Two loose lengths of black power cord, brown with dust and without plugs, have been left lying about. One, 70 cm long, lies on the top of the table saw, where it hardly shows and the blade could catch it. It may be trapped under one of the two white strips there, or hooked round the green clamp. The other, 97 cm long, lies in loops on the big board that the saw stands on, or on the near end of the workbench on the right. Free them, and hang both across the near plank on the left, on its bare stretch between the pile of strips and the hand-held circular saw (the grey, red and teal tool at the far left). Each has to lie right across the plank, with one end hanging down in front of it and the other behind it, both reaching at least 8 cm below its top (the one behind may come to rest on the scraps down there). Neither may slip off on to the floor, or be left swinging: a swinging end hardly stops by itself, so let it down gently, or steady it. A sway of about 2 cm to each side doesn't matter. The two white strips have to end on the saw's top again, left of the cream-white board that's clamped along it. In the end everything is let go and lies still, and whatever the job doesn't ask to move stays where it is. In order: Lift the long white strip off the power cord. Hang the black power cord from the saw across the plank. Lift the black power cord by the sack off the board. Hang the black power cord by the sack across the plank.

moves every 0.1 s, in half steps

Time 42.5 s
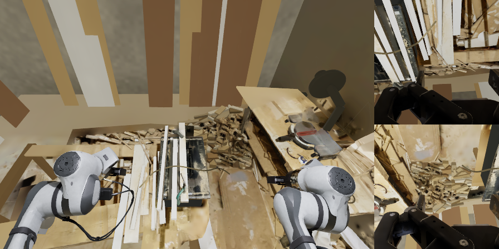C545 R608688348503588547400500506087e583644200 L426690356500589545400499503088e434644207

R490502505
R483504511
R460512525500500498500
R444518536
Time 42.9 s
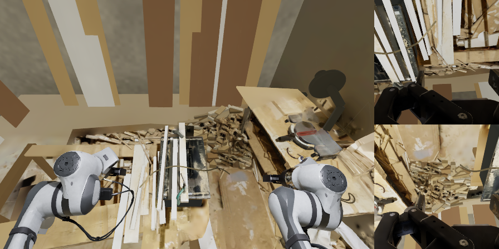C545 R603690351503588547400501506087e584641202 L426690356500589545400499503088e434644207

R419524549498498496496
R406526558
R388530570498500496493
R381532574500500494500
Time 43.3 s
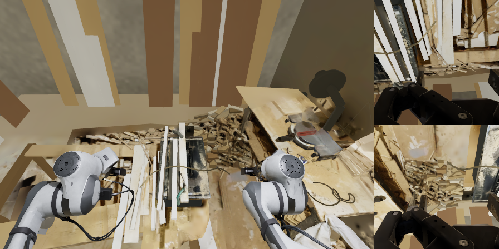C545 R582695363505589546400504504081e584632214 L426690356500589545400499503088e434644207

R377534574500498494494
R379532574500498494500
R381532574498498496494
R381532576498500494500
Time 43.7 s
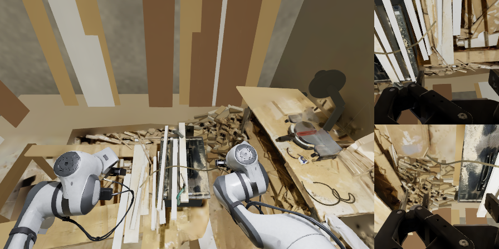C545 R556702377507589545400507502075e579622235 L426690356500589545400499503088e434644207

R383532578498500494494
R383532578499500492500
R383536576500500494495
R383540572500500494500
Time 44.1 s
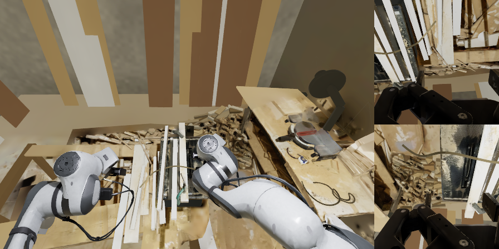C545 R531710392510589544401511501069e576619262 L426690356500589545400499503088e434644207

R386550568498498494494
R390554565500500494500
R394566561500500494495
R394572557499500492500
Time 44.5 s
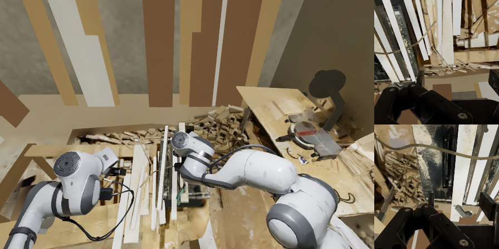C545 R508723404513589543401515499063e579626296 L426690356500589545400499503088e434644207

R395578551499500492495
R397580553500500494500
R399582553500498494495
R399582553500498494500
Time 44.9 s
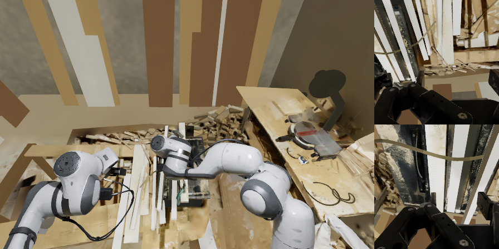C545 R487741413516589542402519497058e568645318 L426690356500589545400499503088e434644207

R405576548502500494495
R413568544
R430554537500500496500
R444544532
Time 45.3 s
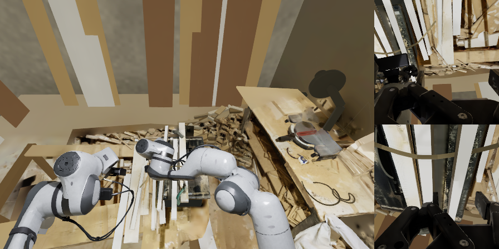C545 R470754420518589542402521497053e553664325 L426690356500589545400499503088e434644207

R465526522
R477516514500500498500
R492506507
R498502504
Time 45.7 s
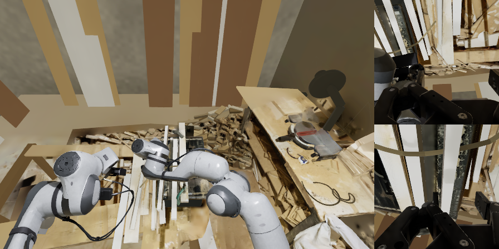C545 R466757423519589542402522497053e547672325 L426690356500589545400499503088e434644207

hold
hold
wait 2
R505516508
R509534515
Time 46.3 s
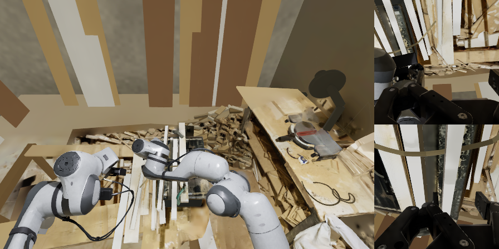C545 R467759424519589542403522497053e547673326 L426690356500589545400499503088e434644207

R514566531500500500493
R517584541502498500493
R515574539502498500495
R508552530
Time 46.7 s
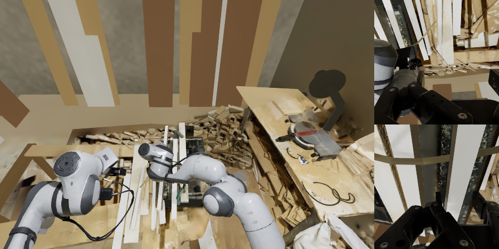C545 R470775430519589542403522496046e546683328 L426690356500589545400499503088e434644207

R503520516
R501512508
R500508504500500500460
R500504504500500500460
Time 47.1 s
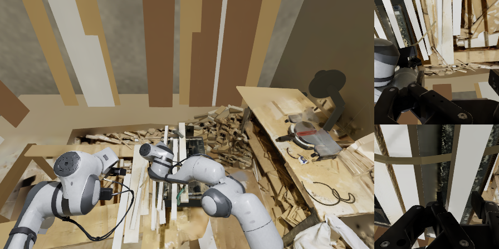C545 R471777432519589542403522496039e546687328 L426690356500589545400499503088e434644207

R500502502500500500460
R500504500500500500466
R500502500500502500476
R500502500500502500476
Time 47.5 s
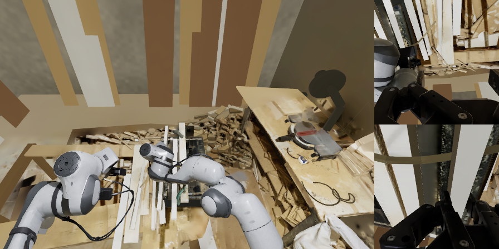C545 R471777432519589542403522497024e546686328 L426690356500589545400499503088e434644207

R500490500500500500476
R500478500502500502490
R502450500503500508490
R506430500503500512490
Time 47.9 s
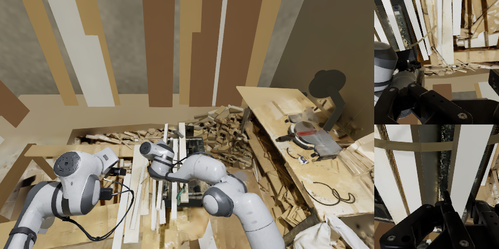C545 R471771433516589543402519497024e548681328 L426690356500589545400499503088e434644207

R510408497501500514490
R508398495503500516490
R506392496503500518490 L502504506500504500500
R510394495503498518490 L507508514498508500500
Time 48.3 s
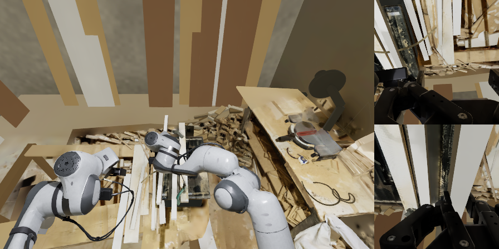C545 R472750433505589546400507497024e556665327 L426691356501589545400498505088e433642208

R530412496503498514490 L514518533498518500500
R546426493503500510490 L519524547496524500500
R578452491501500508490 L524534565494534500491
R598466492 L529538572494540502491
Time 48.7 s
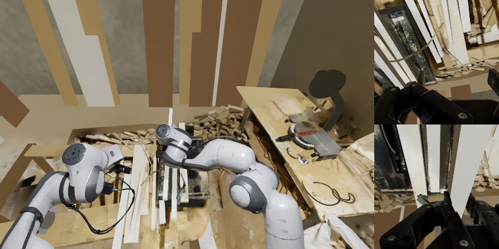C545 R484736433500588547400501497024e568651323 L430697366508591541403497525082e427633220

R620480492 L533542582494544500487
R622486490 L533542582492544501495
R621486488 L531542582492544501490
R623486488 L531542582492544503495
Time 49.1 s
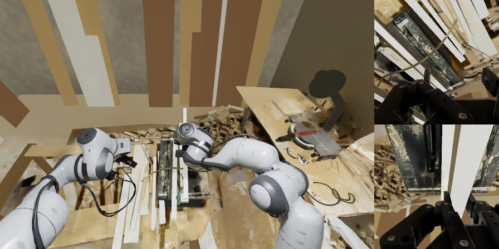C545 R509733432499588547400501497024e581639316 L437706382518593531417498555071e421622245

R624486490 L533544582494544502489
R620486490 L533544582494544502494
R602488489 L539552576494542502491
R586490490 L545560569494542502500
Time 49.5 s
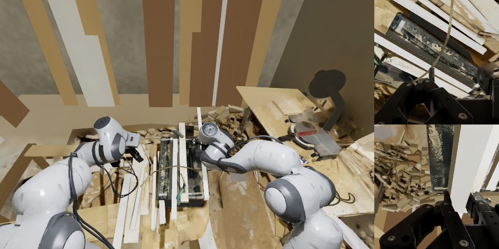C545 R533731431499588547400500497024e589632308 L445717397523595520439498579059e426618271

R554492492 L556570560494538502492
R534494496 L562576558494536502495
R510496497 L570586552496534504492
R500498496 L571588549498534504495
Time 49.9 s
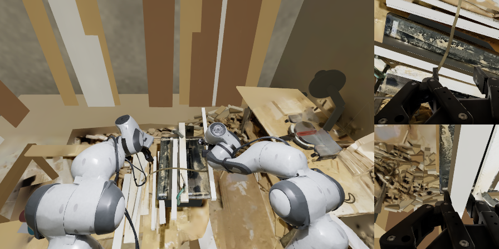C545 R540730431499588547400500497024e591630305 L459734407524597510462500593050e442621293

R496496496 L571588545498532504492
R498496498 L569586548498530504495
L557572542498526502493
L546558533498522502500
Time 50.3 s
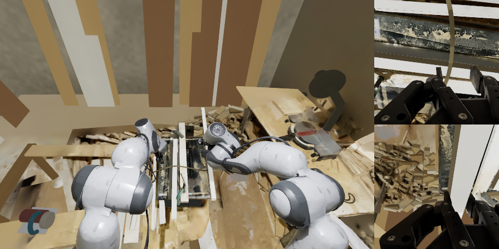C545 R539730430499588547400500497024e591630305 L472752415522597504483500598042e455630308

L529532520500514500500
L519520515500508500500
L509508507
L502504504
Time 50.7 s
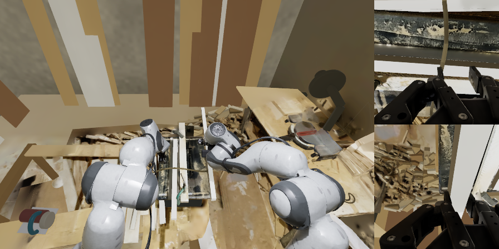C545 R539730430499588547400500497024e591630305 L476756418522598502488500599040e458634312

hold
hold
hold
hold
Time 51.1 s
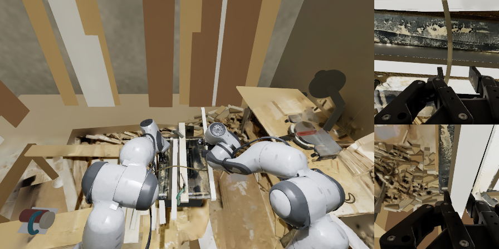C545 R539730430499588547400500497024e591630305 L476756418522598502488500599040e458634312

hold
hold
hold
hold
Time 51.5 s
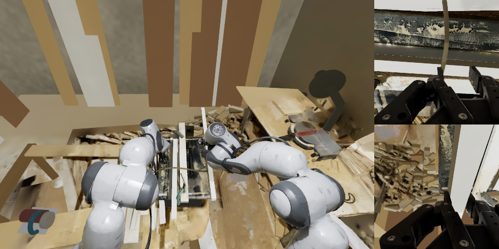C545 R539730430499588547400500497024e591630305 L476756418522597502488500599040e458634312

hold
hold
hold
hold
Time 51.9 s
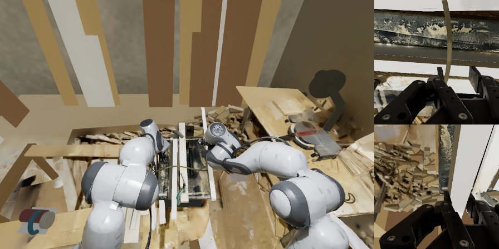C545 R539730430499588547400500497024e591630305 L476756417522597502488500599040e458634312

hold
hold
hold
hold
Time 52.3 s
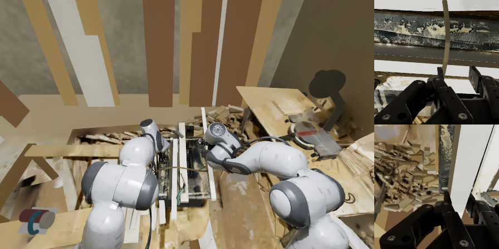C545 R539730430499588547400500497024e591630305 L476756417522597502488500599040e458634312

hold
hold
hold
hold
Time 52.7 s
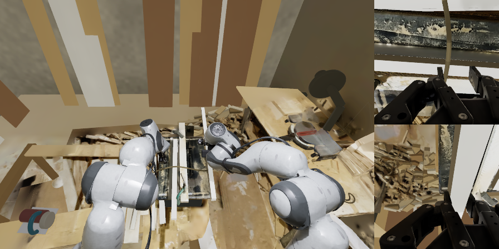C545 R539730430499588547400500497024e591630305 L476756417522597502488500599040e458634312

hold
hold
hold
hold
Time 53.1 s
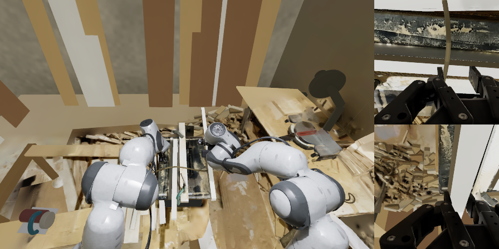C545 R539730430499588547400500497024e591630305 L476756417522597502488500599040e458634312

hold
hold
hold
hold
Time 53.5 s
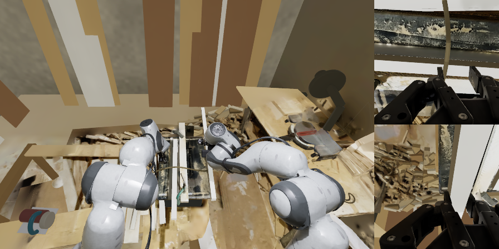C545 R539730430499588547400500497024e591630305 L476756417522597502488500599040e458634312

hold
hold
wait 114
L502514502
L506530502
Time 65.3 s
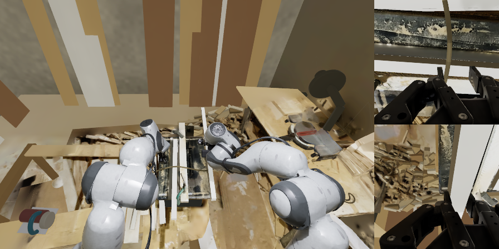C545 R539730430499588547400500497024e591630305 L476757417522597502488501599040e458634313

L512562503
L516584505
L518586507
L516576507
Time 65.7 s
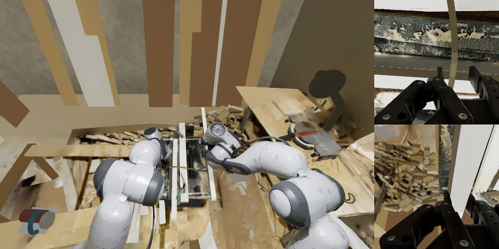C545 R539730430499588547400500497024e591630305 L479773417522598502488501599040e462641319

L513550507
L508536505
L504520506
L504514504
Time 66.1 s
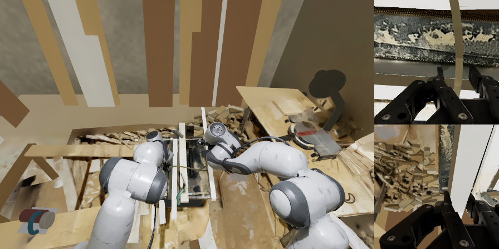C545 R539730430499588547400500497024e591630305 L480779418522597502488501599040e463644323

L502510502500500500460
L502506502500500500460
L500504502500500500463
L500504504500500500474
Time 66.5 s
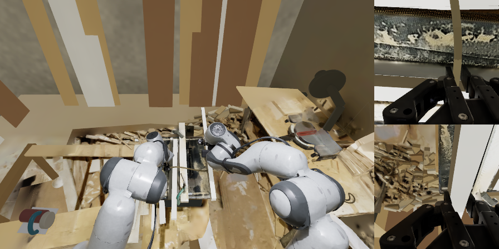C545 R539730430499588547400500497024e591630305 L481780418522598502488501599014e463645323

L500504502500500500484
L502502502500500500490
L502500500500500500490
L500500500502500500490
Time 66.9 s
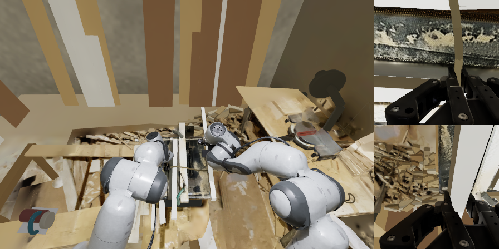C545 R539730430499588547400500497024e591630305 L481781418522598502488501599011e463645323

L500494500
L498486500
L494464498
L490448497
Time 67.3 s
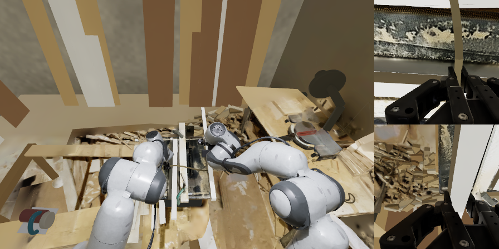C545 R539730430499588547400500497024e591630305 L481776419523597503488499599011e462643322

L484426497
L484416497
L480402495
L478396493
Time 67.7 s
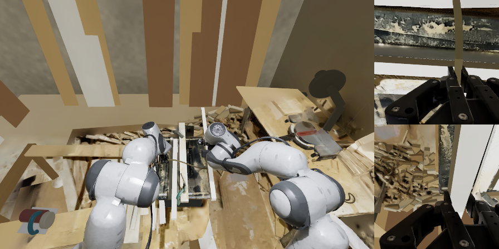C545 R539730430499588547400500497024e591630305 L478758419523597503488499599011e457635314

L474388494498496502490
L470388494496496504490
L466384494496494504490
L462380495496492506490
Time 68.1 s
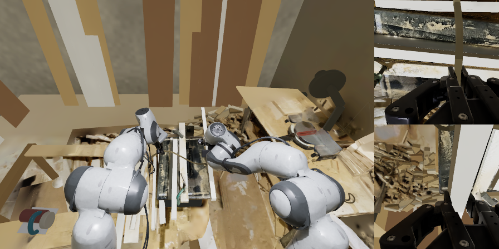C545 R539730430499588547400500497024e591630305 L472734419521598503484500599011e450627305

L457376493498490506490
L455374491499488508490
L451376491498488506490
L449378491497488508490
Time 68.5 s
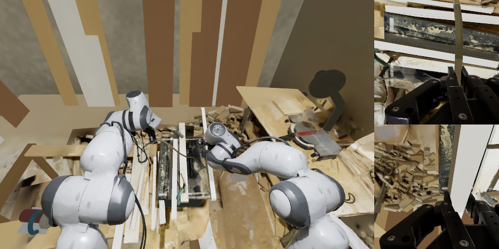C545 R539730430499588547400500497024e591630305 L463708418517598505476500597011e444622296

L439396490497484508490
L431412487495480508490
L414442480494474506490
L404456476494470506490
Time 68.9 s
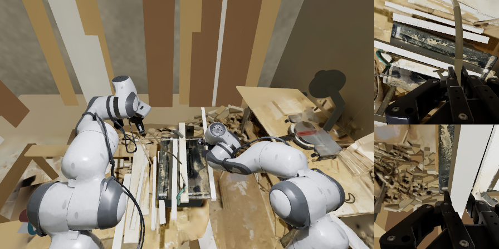C545 R539730430499588547400500497024e591630305 L447692415512599504461501592011e439621292

L390482471496466506490
L382498468496462506490
L373512464494460506490
L375512466494460506490
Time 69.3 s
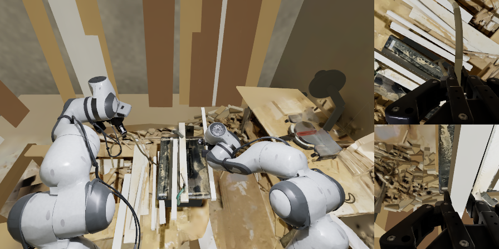C545 R539730430499588547400500497024e591630305 L422691409507600503436502577011e434619288

R486502501 L376512468495462508490
R472502500 L375512466495462508490
R436504502 L377514464496462506490
R412506506 L379520464496462504490
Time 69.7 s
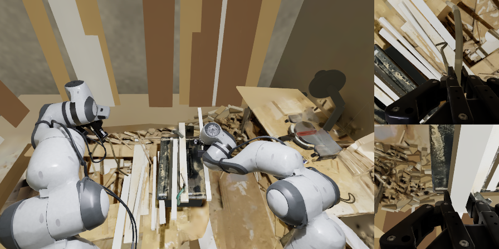C545 R531730430498588547400500496024e588631307 L396694402502600501417501556011e430619287

R382510508 L381532462496464504490
R374510508 L385538464496466504490
R370510511 L389548461498468502490
R370510511 L391554459500470502490
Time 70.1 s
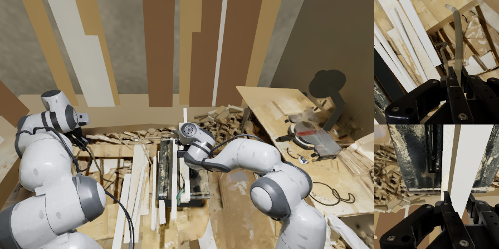C545 R504732431498589546400500496024e578639315 L372702393500600499406500533011e428620289

R375514512 L393560457500472500490
R376518510 L397560459500472500490
R394538511 L395560459500472500490
R408558510 L393560459500472502490
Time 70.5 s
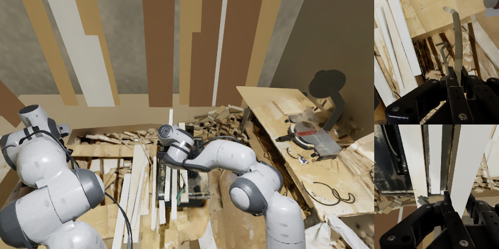C545 R480738431498589546400500496024e565651322 L350715384500600499401500513011e425622294

R441584510 L395560457500472500490
R458596509 L395560459500472500490
R480602505 L401554462500474500490
R488602505 L408550466500476502490
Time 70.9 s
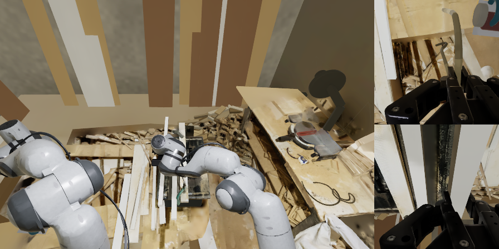C545 R472759432499589546400500497024e556664327 L329727375500600499400500492011e420627304

R496596504 L428538475500482500490
R496588504 L440530478500486500490
R496572502 L463518488500490500490
R496558502 L477510491500494500490
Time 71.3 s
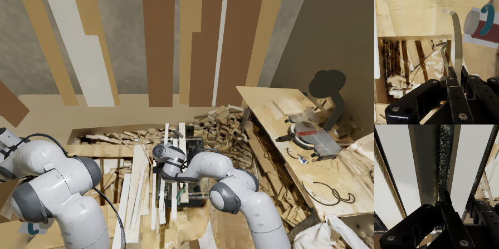C545 R472776432499589546400500497024e553673329 L318733371500600499402500483011e416632310

R498534502 L492504499
R500524502 L494500498
R500512502
R498510502
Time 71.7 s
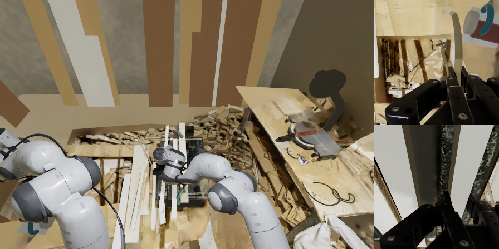C545 R472781432499589546400500497024e552676330 L318734371500600500402500482011e415632311

R498506502
R498502500
hold
hold
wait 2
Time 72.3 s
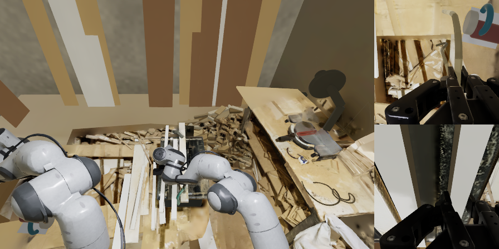C545 R472781432499589546400500497024e552676330 L317734371500600500402500482011e415632311

R500502498500500500518 L500508500
R500500498500500500518 L502518500
R500500498500500500518 L502542500
R500498498500500500511 L500558500
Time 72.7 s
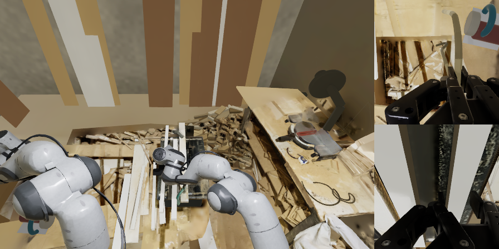C545 R472781432499588547400500497041e552676330 L318739371500600499402500482011e415634313

R502496498 L498580498
R502494496 L498590498
R501476492 L500596498
R501460488 L500594500
